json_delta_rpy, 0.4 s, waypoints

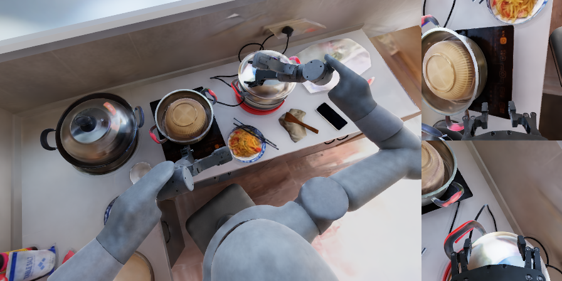R 474 -411 283, 77 23 -60, 57 -66 48, 69. L 348 -36 241, 31 -37 -88, -89 22 -40, 31. Camera 176 13 931, 25 -19 -95, -61 -79 0

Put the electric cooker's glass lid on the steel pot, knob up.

{"right": {"position": {"x": -31.7, "y": -118.2, "z": 29.3}, "rotation": {"roll": 25.2, "pitch": 11.7, "yaw": -20.9}, "grip": 1.00}, "left": {"position": {"x": 0.1, "y": -0.1, "z": -0.1}, "grip": 0.44}}
